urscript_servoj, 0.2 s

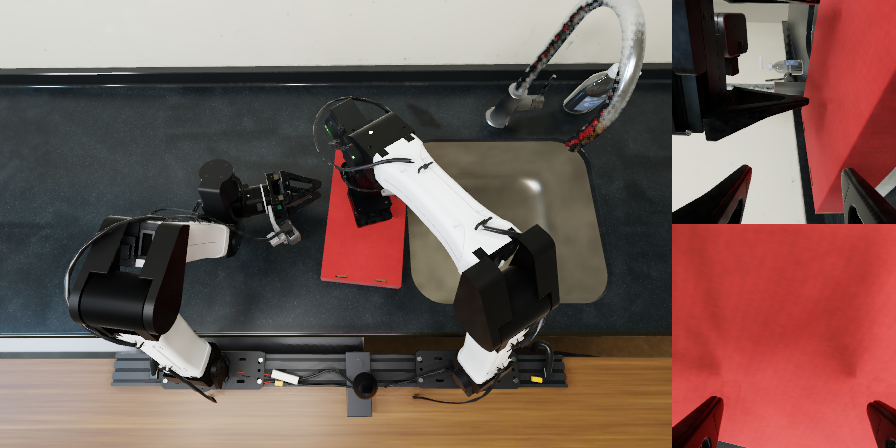R joints 32 113 95 -69 -2 105, 325 -44 99, 1 5 -100, -96 -28 -2, 73. L joints -7 110 36 55 67 110, 347 50 105, 25 -96 -13, 1 13 -99, 50. Camera 90 1 780, 26 1 -96, 0 -100 -1
servoj([0.5544, 1.9737, 1.6493, -1.2066, -0.0372, 1.8387]) # right
rq_move(60) # right
servoj([-0.1196, 1.9268, 0.6360, 0.9650, 1.1703, 1.9276]) # left
rq_move(121) # left

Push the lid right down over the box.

servoj([0.5569, 1.9988, 1.6072, -1.1738, 0.0062, 1.8409]) # right
rq_move(63) # right
rq_move(122) # left
